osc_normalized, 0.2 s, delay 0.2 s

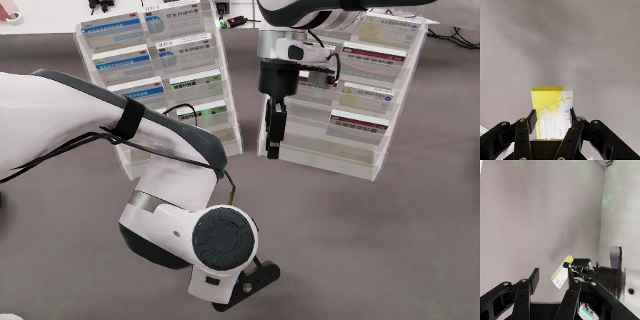R 348 -42 218, -64 9 -76, -76 0 65, 50. L 195 63 97, 28 9 -96, -49 87 -6, 56. Camera -23 2 799, 52 3 -86, 0 -100 -4

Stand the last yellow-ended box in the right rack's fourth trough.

[0.000, 0.000, 0.000, 0.000, 0.000, 0.000, -0.13, 0.039, -0.033, 0.026, 0.053, -0.048, -0.203, -0.25]
